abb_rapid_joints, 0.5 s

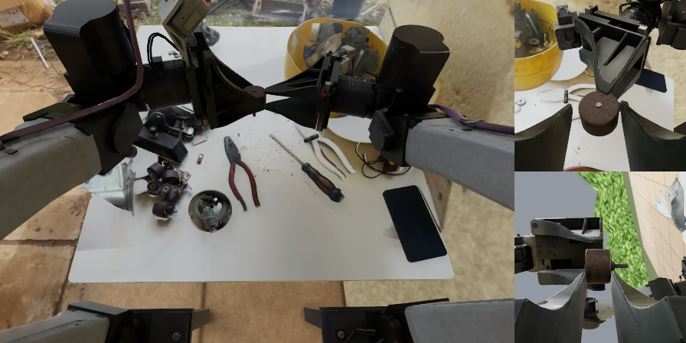R joints 6 93 49 31 -67 94, 337 -24 241, 29 95 -9, -30 0 -96, 24. L joints -11 83 52 21 61 -6, 336 10 250, 29 -95 -9, -92 -30 26, 48. Camera 57 3 559, 43 0 -90, -1 -100 0
T_ROB_R: MoveAbsJ [5.7,93.0,48.7,30.7,-67.0,94.1], vmax, fine, tool0;
T_ROB_R: g_MoveTo 23.8;
T_ROB_L: MoveAbsJ [-11.1,83.1,51.7,20.7,61.4,-5.6], vmax, fine, tool0;
T_ROB_L: g_MoveTo 48.1;

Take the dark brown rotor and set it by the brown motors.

T_ROB_R: MoveAbsJ [5.7,93.0,48.8,30.8,-67.0,93.9], vmax, fine, tool0;
T_ROB_R: g_MoveTo 0.0;
T_ROB_L: MoveAbsJ [-11.3,82.3,51.0,20.8,61.4,-6.0], vmax, fine, tool0;
T_ROB_L: g_MoveTo 0.0;
